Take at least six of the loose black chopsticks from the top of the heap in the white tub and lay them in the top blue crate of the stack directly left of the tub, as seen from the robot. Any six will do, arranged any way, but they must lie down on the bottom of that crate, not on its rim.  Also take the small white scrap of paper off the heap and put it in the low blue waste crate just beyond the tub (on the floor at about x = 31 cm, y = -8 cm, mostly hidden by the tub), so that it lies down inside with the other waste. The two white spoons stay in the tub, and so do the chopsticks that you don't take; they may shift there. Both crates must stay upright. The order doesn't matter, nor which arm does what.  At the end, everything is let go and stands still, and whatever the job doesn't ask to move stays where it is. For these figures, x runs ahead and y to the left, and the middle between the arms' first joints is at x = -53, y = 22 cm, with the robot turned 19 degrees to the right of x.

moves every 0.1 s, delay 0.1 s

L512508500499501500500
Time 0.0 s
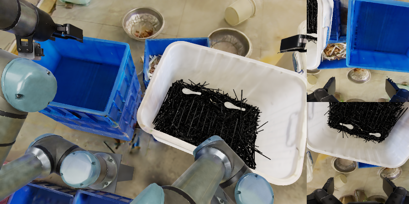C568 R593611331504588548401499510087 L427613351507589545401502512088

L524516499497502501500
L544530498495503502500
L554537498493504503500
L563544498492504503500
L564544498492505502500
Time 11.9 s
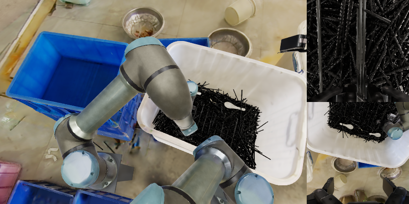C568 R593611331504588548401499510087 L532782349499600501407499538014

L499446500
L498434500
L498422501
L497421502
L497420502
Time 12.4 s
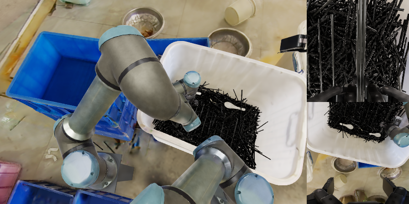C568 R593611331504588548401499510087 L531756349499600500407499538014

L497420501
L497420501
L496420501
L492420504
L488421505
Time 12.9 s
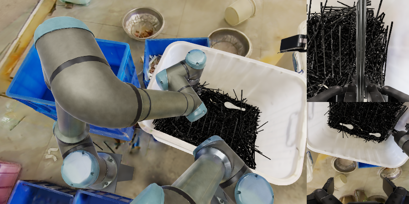C568 R593611331504588548401499510087 L529716349499600500407499538014

L476425508
L468428509
L453439513
L445446515
L434462518
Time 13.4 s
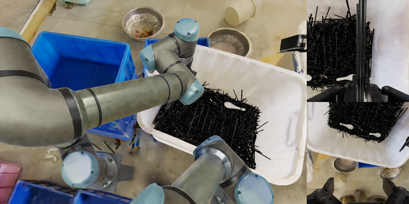C568 R593611331504588548401499510087 L516688353499600501407499538014

L429472518
L424486519
L423492519
L422498520
L423499520
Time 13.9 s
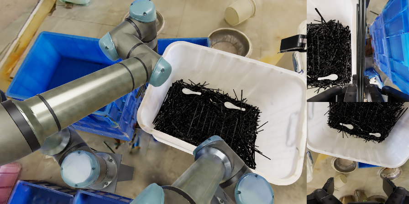C568 R593611331504588548401499510087 L483678362499600501407499538014

L422500520
L423500519
L422500519
L423500519
L423502520
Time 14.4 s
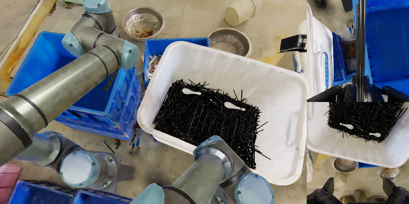C568 R593611331504588548401499510087 L448678371499600501407499538014

L423505520
L425515520
L427522519
L436539517
L443550515
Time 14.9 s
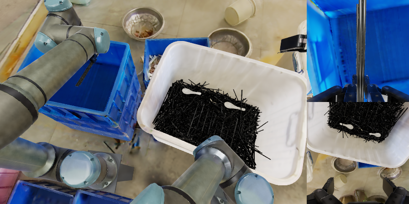C568 R593611331504588548401499510087 L414683379499600501407499538014

L459566511
L469572508
L484578503
L491579501
L498580499
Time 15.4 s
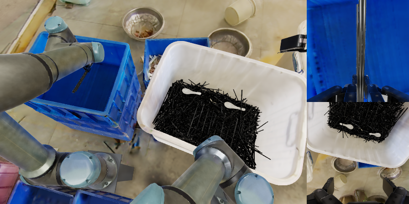C568 R593611331504588548401499510087 L398713384499600501407499538014

L499580499
L500568499
L500556499
L500539499
L500533499
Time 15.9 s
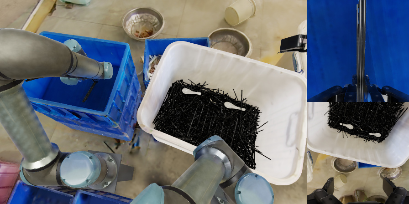C568 R593611331504588548401499510087 L398746383499600501407499538014

L500517500
L500508500
hold
hold
hold
L500500500500500500514
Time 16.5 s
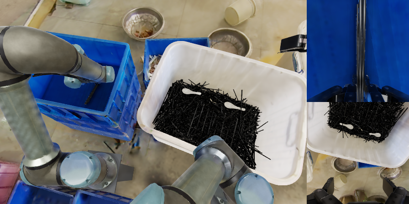C568 R593611331504588548401499510087 L398750383499600500407499538014

L500500500500500500514
L500498500500500500527
L500497500500500500520
L500482500500500500515
L500469500
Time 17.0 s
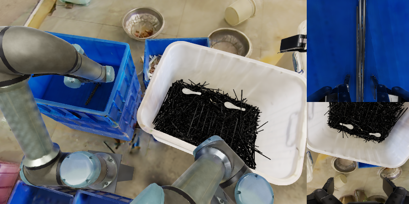C568 R593611331504588548401499510087 L398749383499600500407499538040

L500446500
L500434499
L500422500500500500506
L500420501500500500506
L505420499500500500509
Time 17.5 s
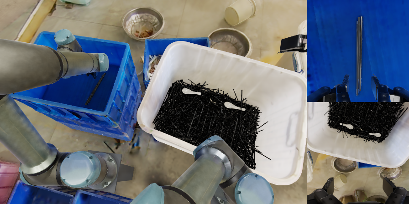C568 R593611331504588548401499510087 L398723383499600500407499538045

L511420497
L525425494501500500507
L535430492501500500505
L551444486501500500509
L561453484500500500505
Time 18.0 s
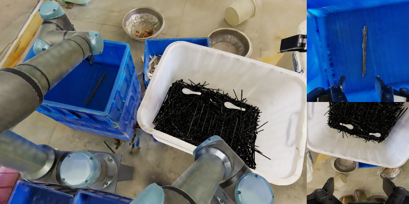C568 R593611331504588548401499510087 L407689381499600501407499538056

L571470481500500500508
L574481480
L576493479500500500507
L577498478
L577500478500500500506
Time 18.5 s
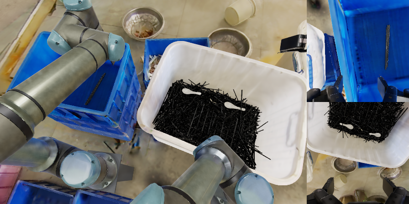C568 R593611331504588548401499510087 L443678372500600501407499538067

L577500478
L576500478500499500506
L576501478
L577501478500500500506
L578501479
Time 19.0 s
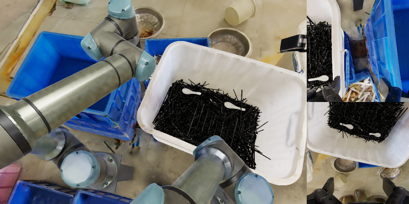C568 R593611331504588548401499510087 L478678362500600501407500537074

L578501480500500500506
L578501480
L577506480500500500507
L576511479
L574521481500500500507
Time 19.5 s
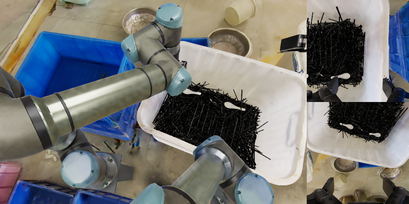C568 R593611331504588548401499510087 L513679353500600500407500537083

L573528483
L565543486500499500505
L558552488
L544565493
L536571496
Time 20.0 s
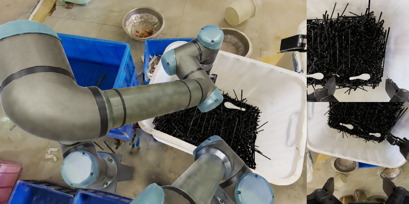C568 R593611331504588548401499510087 L539696347500600500407500536088

L524577499
L517579499
L512580497
L512581494
L513580489
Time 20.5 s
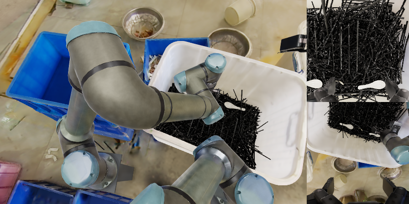C568 R593611331504588548401499510087 L550733346500600501407500536088

L513580487
L514576485
L513575485
L510561488
L507549492
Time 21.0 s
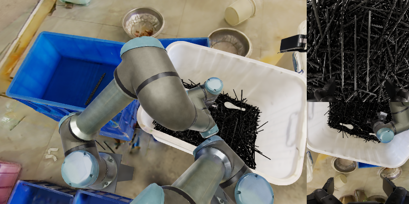C568 R593611331504588548401499510087 L555764340500600500407500536088

L504535496
L502531497
L500518499
L500508499
hold
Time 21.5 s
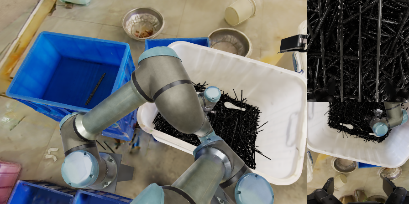C568 R593611331504588548401499510087 L557778339500600500407500536088

hold
L500510500
L500519500
L500520500
L500514500
L500508500
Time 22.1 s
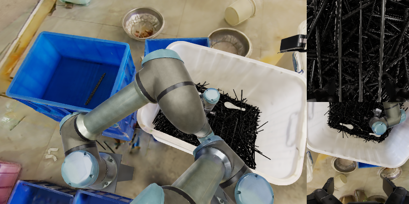C568 R593611331504588548401499510087 L557784339500600500407500536088

L500506500
L499503500
hold
L499499500500500501491
L499498500500500501491
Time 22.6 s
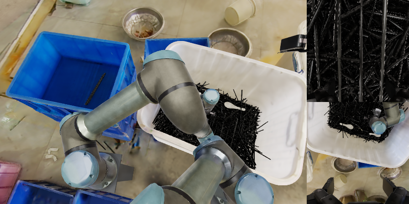C568 R593611331504588548401499510087 L557785339500600500407500536088

L499497500500500500484
L501496500500500499492
L501496500500500500484
L500496500500500500490
L500496500500500500478
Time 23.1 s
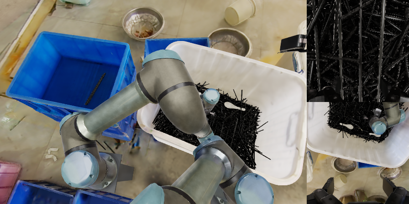C568 R593611331504588548401499510087 L557784339499600500407499536068

L500496500501500500486
L501496500500500500471
L500497500500500500483
L500498500500500500460
L499499500500500500466
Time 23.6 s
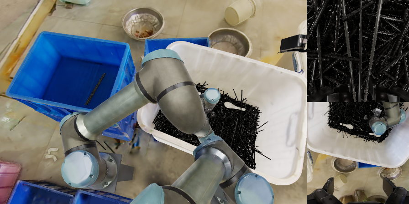C568 R593611331504588548401499510087 L557783339500600500407499536034

L499499500500500500467
L499498499500500500483
L500499499500500500488
L499499499500500500488
L499499500500500500488
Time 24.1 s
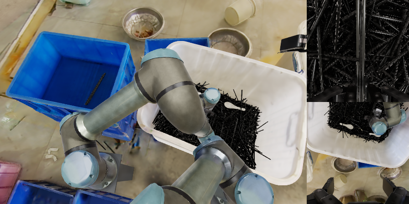C568 R593611331504588548401499510087 L557782339500600501407499536013

hold
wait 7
L500485500
L499470500
L495446504
L491434508
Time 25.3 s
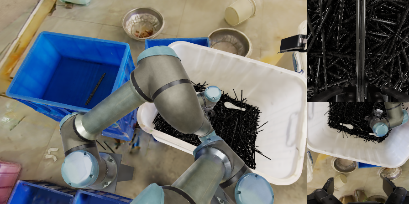C568 R593611331504588548401499510087 L557775339500600501407500536014

L488423513
L487423514
L486422514
L485422512
L485421508
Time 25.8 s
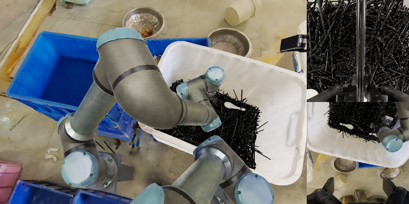C568 R593611331504588548401499510087 L551737345500600501407500536014

L486421505
L484421501
L483421500
L472425502
L464429505
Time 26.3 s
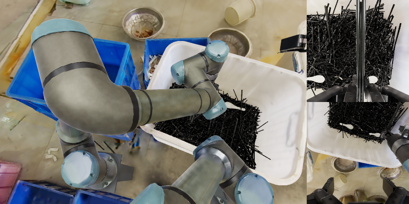C568 R593611331504588548401499510087 L544705346500600501407499536014

L448441510
L440451512
L429466516
L426474517
L422486519
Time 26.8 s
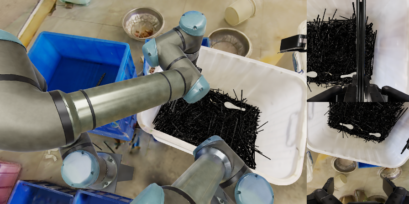C568 R593611331504588548401499510087 L519681352500600501407500536014

L422492519
L422498520
L422500521
L422501521
L421501521
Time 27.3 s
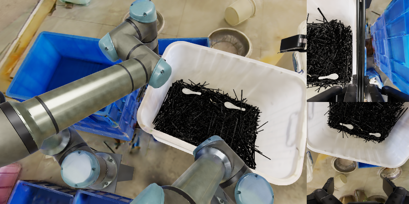C568 R593611331504588548401499510087 L483677361500600501407500536014

L421501521
L421501521
L422503520
L422504520
L424513521
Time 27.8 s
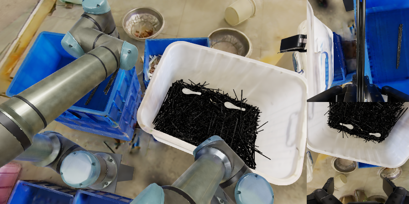C568 R593611331504588548401499510087 L444678371500600501407499536014

L425520521
L434538519
L440549517
L456565512
L466572508
